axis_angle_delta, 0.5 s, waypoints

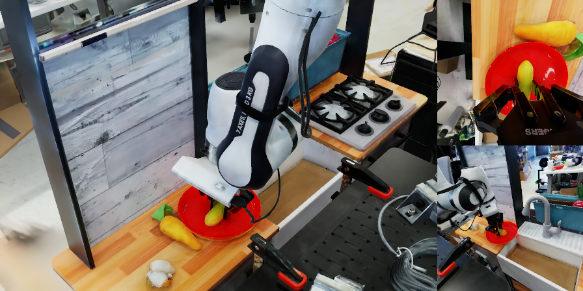R 562 8 22, 10 0 -99, 98 18 10, 31. Camera 11 557 810, 56 -55 -62, -70 -71 0

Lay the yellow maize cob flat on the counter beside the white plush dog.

position: -0.3 0.0 1.0; rotation: 0.46 -0.10 0.88 0.3; gripper: 0.0
